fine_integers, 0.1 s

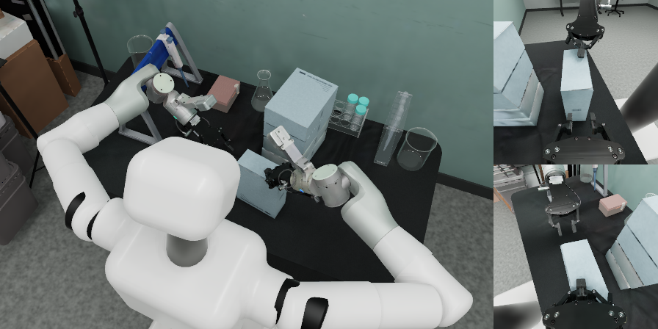R 382 -10 204, 30 70 -65, 92 -38 0, 0. L 412 139 173, -15 -85 -51, -99 16 2, 31. Camera -250 -233 1255, 50 23 -83, 42 -91 0
38200,-1046,20448,-20743,-13849,-9635,0,41227,13946,17284,14416,-16874,8012,3119

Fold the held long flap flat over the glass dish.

38088,-2250,20844,-20825,-13757,-9564,0,41754,13803,15719,14830,-16517,7277,3122
